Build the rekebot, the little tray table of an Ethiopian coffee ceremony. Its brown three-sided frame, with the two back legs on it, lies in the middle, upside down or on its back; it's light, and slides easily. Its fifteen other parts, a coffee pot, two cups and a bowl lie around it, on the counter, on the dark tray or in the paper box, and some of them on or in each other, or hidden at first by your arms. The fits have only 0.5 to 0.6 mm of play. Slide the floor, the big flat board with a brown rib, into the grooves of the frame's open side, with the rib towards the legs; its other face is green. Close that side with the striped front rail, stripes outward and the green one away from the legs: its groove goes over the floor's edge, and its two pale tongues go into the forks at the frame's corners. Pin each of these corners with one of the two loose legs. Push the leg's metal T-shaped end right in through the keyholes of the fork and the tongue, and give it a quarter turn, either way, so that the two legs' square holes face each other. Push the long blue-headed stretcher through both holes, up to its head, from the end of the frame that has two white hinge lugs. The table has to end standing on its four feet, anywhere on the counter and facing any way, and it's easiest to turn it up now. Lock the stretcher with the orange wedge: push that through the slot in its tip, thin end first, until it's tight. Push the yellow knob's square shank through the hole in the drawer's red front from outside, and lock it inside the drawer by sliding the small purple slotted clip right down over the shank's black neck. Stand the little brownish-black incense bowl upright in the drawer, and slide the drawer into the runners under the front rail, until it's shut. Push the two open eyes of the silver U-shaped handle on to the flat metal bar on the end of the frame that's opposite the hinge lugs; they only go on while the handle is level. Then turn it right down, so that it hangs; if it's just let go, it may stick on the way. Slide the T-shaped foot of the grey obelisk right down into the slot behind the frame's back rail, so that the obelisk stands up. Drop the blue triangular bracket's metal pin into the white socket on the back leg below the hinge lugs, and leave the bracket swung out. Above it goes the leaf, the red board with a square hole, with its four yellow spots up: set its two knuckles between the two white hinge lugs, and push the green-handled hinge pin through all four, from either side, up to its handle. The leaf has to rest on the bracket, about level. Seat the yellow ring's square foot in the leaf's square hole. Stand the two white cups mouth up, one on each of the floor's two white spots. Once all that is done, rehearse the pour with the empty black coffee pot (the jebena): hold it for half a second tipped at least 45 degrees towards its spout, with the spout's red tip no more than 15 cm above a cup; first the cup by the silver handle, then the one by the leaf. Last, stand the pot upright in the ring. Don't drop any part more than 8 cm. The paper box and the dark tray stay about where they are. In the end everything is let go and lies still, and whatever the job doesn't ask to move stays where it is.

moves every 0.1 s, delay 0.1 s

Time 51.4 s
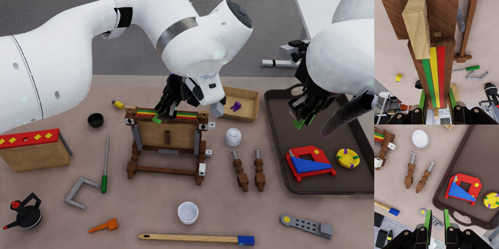C551 R567630362495600501589504545023e592552243 L478643380450586506491501400036e421573300

L500510500
L500505500
L500504500
L500506500500500501490
L500509500
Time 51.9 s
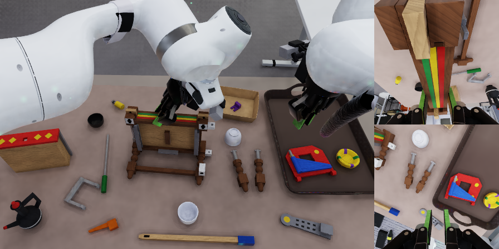C551 R567630362495600501589504545023e592552243 L478646380450586506491501400036e420573300

L500507500
L500503500
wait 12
L500501500
hold
L500500500500500500516
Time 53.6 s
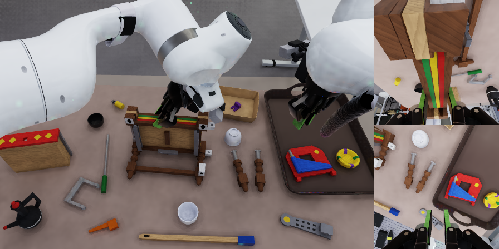C551 R567630362495600501589504545023e592552243 L478648380449586506490501400036e421574300

L500500500500500500516
L500500500500500500516
L501499500500500500510
L501496500
L500497500
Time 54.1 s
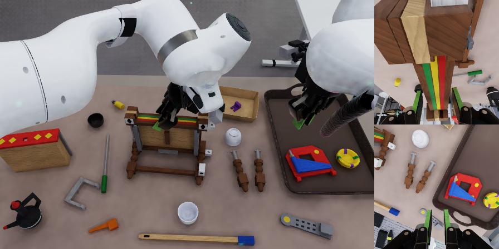C551 R567630362495600501589504545023e592552243 L478648380449586506490501400052e421574301

hold
hold
hold
L503494500
L506490499
L510485499
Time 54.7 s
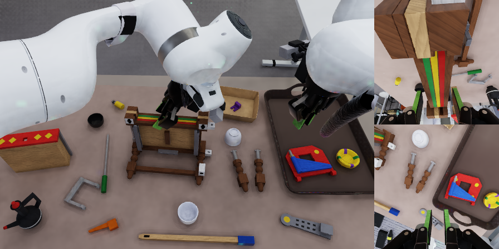C551 R567630362495600501589504545023e592552243 L478647380449586506490501400052e421574300

L510484499
L512484498505496498480
L514485497511491495480
L513490494514489493483
L511495493513489493492
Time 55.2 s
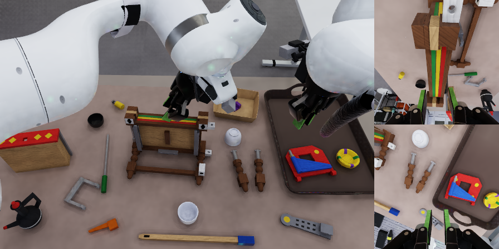C551 R567630362495600501589504545023e592552243 L485638378453588511500512401035e423574298

L510500494513489493500
L511501495513489492500
L511501494513489492500
L510501493512489492500
L512502493512489491500
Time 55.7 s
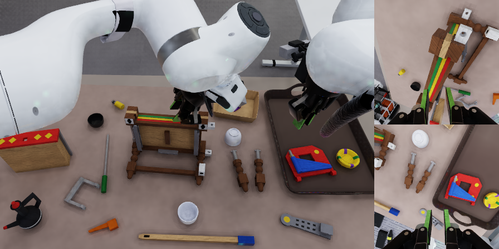C551 R567630362495600501589504545023e592552243 L491637375463590523523533409031e418566291

L512503493512489491500
L511503494512489491500
L512503494511489490500
L513504493511490490500
L513504493511489490500
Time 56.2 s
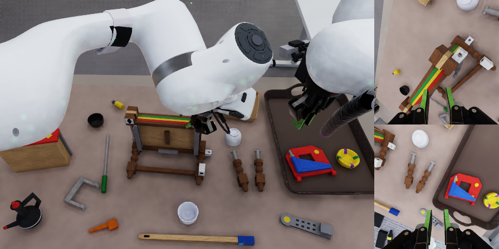C551 R567630362495600501589504545023e592552243 L498638372473590534548543424031e415561285

L515506492511489489500
L516507492511489489500
L515508491511489488500
L517508490510490488500
L518509490510490488500
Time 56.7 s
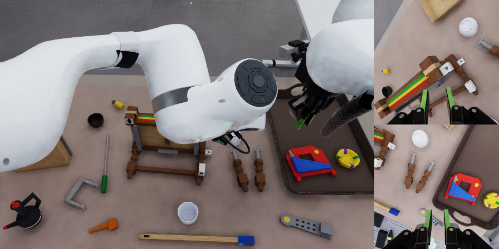C551 R567630362495600501589504545023e592552243 L507641367484587547572543445031e414559281

L519510491509489488500
L522513489509490487500
L523514489509490487500
L525516487509490487500
L527517486508490487500
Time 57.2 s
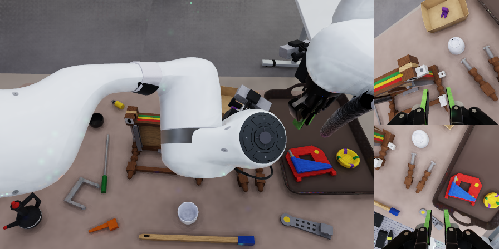C551 R567630362495600501589504545023e592552243 L518647361494582557589530467031e416559279

L517511492505495492500
L515511494504496493500
L520512492505493490500
L524517487506494491500
L524519487505495492500
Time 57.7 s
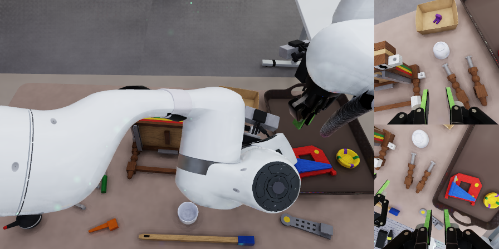C551 R567630362495600501589504545023e592552243 L529654354500577564597516481031e421563279

L523516491504495492500
L526518489504496492500
L518513492503497495500
L515512494502498497500
L516512496501498496500
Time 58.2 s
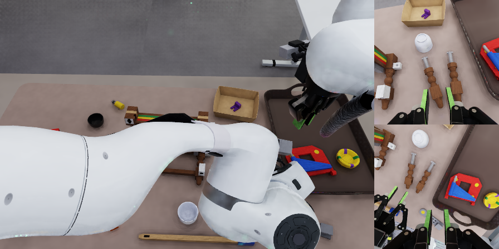C551 R567630362495600501589504545023e592552243 L540662348504572569599505489031e430569280

L520518492501498496500
L516516493502499497500
L508505498
L505504501
L505508502
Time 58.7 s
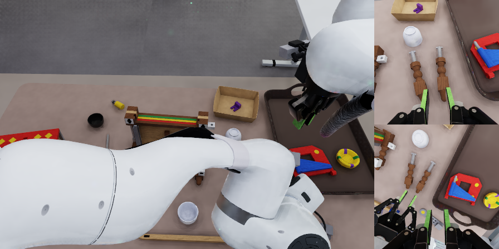C551 R567630362495600501589504545023e592552243 L546668345506571570600501491031e436573280

L507510502
L506508501
L505505501500499499500
L504505501
L505507500
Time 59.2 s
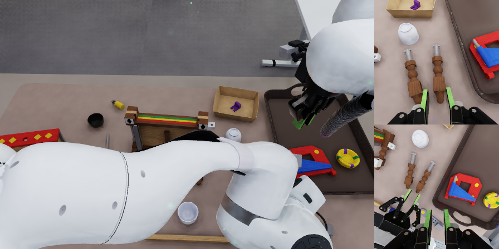C551 R567630362495600501589504545023e592552243 L549672346506571570600500491031e438576281

L504505500
L502502500
hold
hold
hold
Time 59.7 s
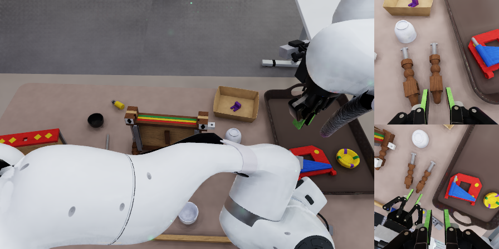C551 R567630362495600501589504545023e592552243 L550674346506571570600500492031e440578282

L500505506
L500509510
L502511512
L503508508
L502505506
L501505505
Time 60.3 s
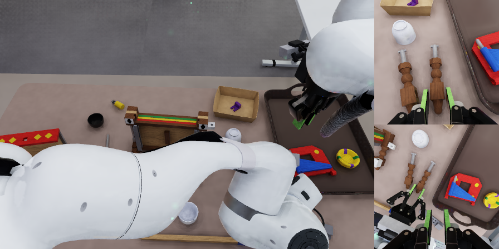C551 R567630362495600501589504545023e592552243 L550677350505571570600500492031e441580284

L501506506
L502506506
L502505505
L502504504
L501502502500501499468
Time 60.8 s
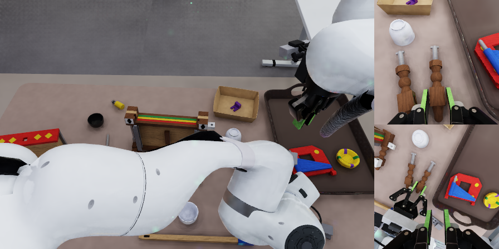C551 R567630362495600501589504545023e592552243 L550680353505571570600500492031e442582284

L501501501500501499468
L500501500500500500471
L499501500500500500475
L500501500500500500475
L500501500500500500475
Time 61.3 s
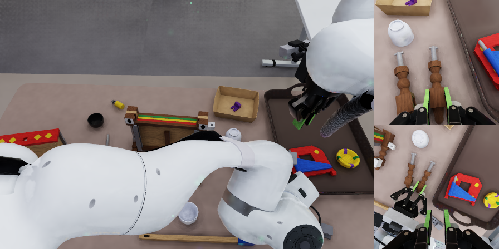C551 R567630362495600501589504545023e592552243 L550680353506571571600500491025e442582284

hold
R490495503501495503540 L496486499500500502490
R481490506501489507540 L491472499501500504490
R485492504501493505539 L492475498501500503490
R489499504500494504530 L489478497501500505490
R485503505501491505520 L484480497501501508490
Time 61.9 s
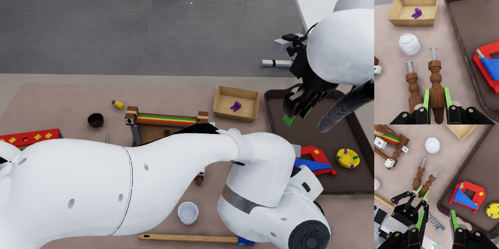C551 R561627363489599502584508554049e593552243 L548671353504569572600504491025e439577283

R479502507502489508511 L481467497501500508490
R489501505501494505500 L488476496501500504490
R489501504501495504500 L486484497501500506490
R485502505502492505500 L482483498501501510490
R480504507503490507500 L477468498502501511490
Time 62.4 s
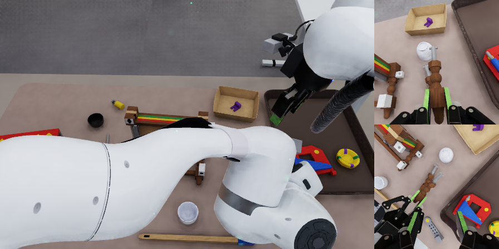C551 R554628365479598503573514566064e593552245 L540661353496567574598517490025e435572280

R489504505502494504500 L485477496501500506490
R488503504502494505500 L483485496501500507490
R483503505503491506500 L478485497502500511490
R480505507504490507500 L473474497503500513490
R480506507504489507500 L471474495502501513490
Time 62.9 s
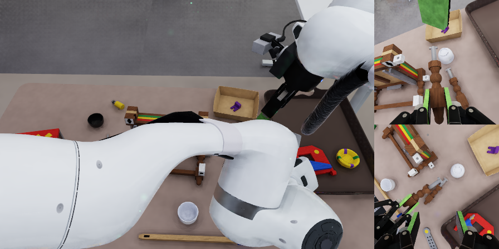C551 R546629368469595504560517578064e593551248 L530649352485562577594534490025e430567276

R478505507505488508500 L468483496502501514490
R482504506504491507500 L473488497501500512490
R481505507505491507500 L473488496502500513490
R477505507506488508500 L469488496502500515490
R482505506504492507500 L475492496502500511490
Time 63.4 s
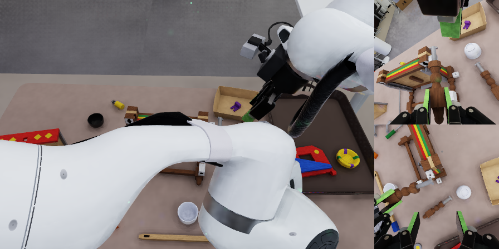C551 R535631371456590505541515590064e592551252 L515640351472554579582556491025e425562272

R482506507505492506500 L475494496501501512490
R478504507507489508500 L469494497501500516490
R481504505505492507500 L474496497502499511490
R483507507506492506500 L477497497502500511490
R477505507508489507500 L469498497501500515490
